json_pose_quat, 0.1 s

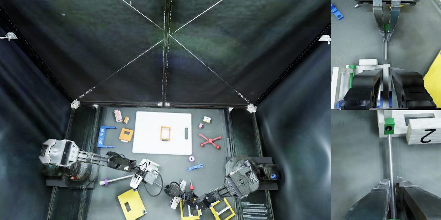R -87 -12 21, 38 78 -50, 90 -43 0, 4. L -47 73 69, -21 -49 -85, -91 42 -1, 9. Camera -177 10 1254, 42 -2 -91, 2 -100 3
{"right": {"position": [-0.087, -0.012, 0.021], "rotation": [0.267, -0.731, -0.462, -0.425], "gripper": 0.004}, "left": {"position": [-0.047, 0.073, 0.069], "rotation": [0.230, 0.519, -0.809, 0.152], "gripper": 0.009}}

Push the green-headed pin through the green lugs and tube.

{"right": {"position": [-0.092, -0.015, 0.021], "rotation": [0.268, -0.729, -0.467, -0.422], "gripper": 0.000}, "left": {"gripper": 0.000}}
